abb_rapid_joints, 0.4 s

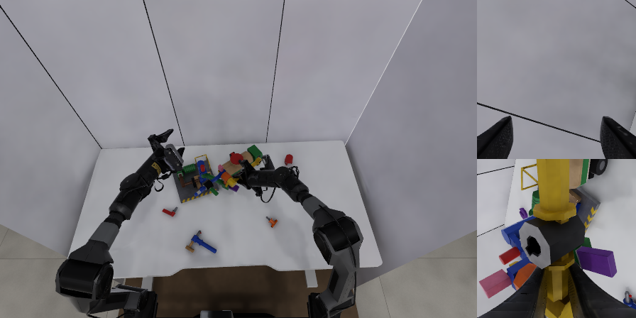R joints 25 107 -75 60 33 23, 402 -15 191, 36 69 -63, -52 -41 -75, 16. L joints -9 81 -61 66 -12 -1, 447 197 352, 92 -33 -21, -33 -39 -86, 69. Camera -105 -28 1071, 56 1 -83, 2 -100 -1
T_ROB_R: MoveAbsJ [25.3,107.3,-74.6,60.2,33.0,22.9], vmax, fine, tool0;
T_ROB_R: g_MoveTo 15.8;
T_ROB_L: MoveAbsJ [-9.3,81.0,-61.2,66.2,-12.4,-1.4], vmax, fine, tool0;
T_ROB_L: g_MoveTo 69.0;

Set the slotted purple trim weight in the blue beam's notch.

T_ROB_R: g_MoveTo 0.0;
T_ROB_L: MoveAbsJ [0.4,91.8,-66.8,71.3,-22.3,-14.7], vmax, fine, tool0;
T_ROB_L: g_MoveTo 69.7;
